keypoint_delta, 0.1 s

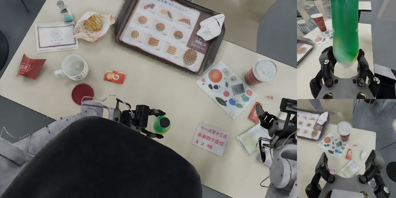R 416 827 107, 16 57 80, 98 -1 -19, 120. L 47 905 56, 98 19 -10, -10 0 -100, 67. Camera 1031, 0 99 16, 100 0 0

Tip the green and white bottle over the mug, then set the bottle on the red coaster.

L456488512507516567488516488
